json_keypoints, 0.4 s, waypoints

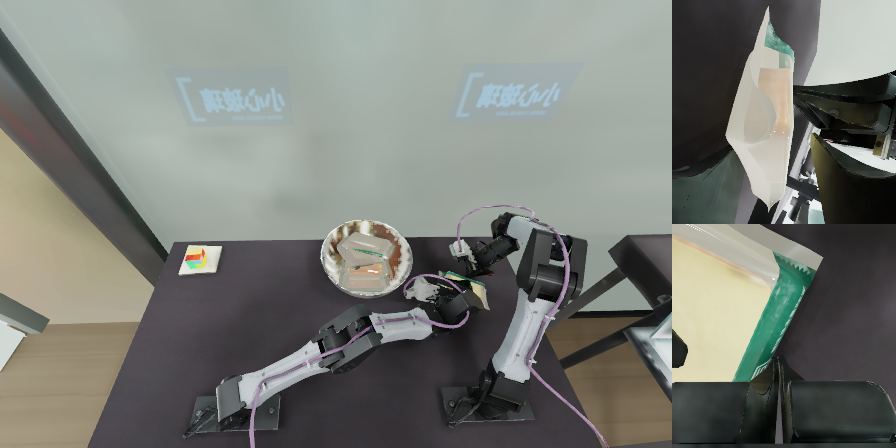R 363 -385 20, -2 50 -86, 100 -1 -3, 0. L 301 -338 45, 81 -42 -41, 38 -16 91, 56. Camera -127 66 863, 66 -2 -75, -3 -100 0
{"right": {"points": [365.3, -445.3, 124.2, 353.1, -385.0, 20.6, 373.1, -385.1, 20.1]}, "left": {"points": [203.8, -288.4, 94.3, 315.6, -344.2, 79.7, 286.6, -332.4, 10.4]}}

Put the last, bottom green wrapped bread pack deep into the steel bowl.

{"right": {"points": [369.4, -446.7, 126.2, 359.4, -386.7, 22.3, 379.4, -386.7, 22.3]}, "left": {"points": [195.3, -289.4, 89.2, 305.0, -349.0, 72.6, 275.2, -335.7, 3.6]}}
